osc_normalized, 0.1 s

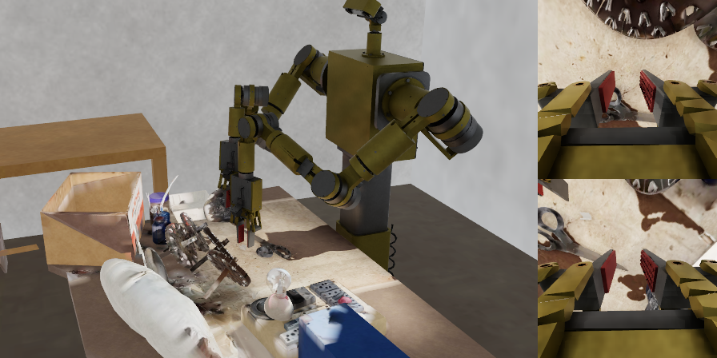R 423 -89 107, 9 9 -99, 61 -79 -2, 32. L 433 69 54, 2 -1 -100, 45 -89 1, 33. Camera 953 1671 862, -33 -88 -34, -94 35 0

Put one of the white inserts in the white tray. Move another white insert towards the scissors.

[0.003, 0.138, -0.054, 0.032, -0.006, -0.013, 0.18, 0.020, 0.165, -0.001, -0.010, -0.020, -0.110, 0.17]
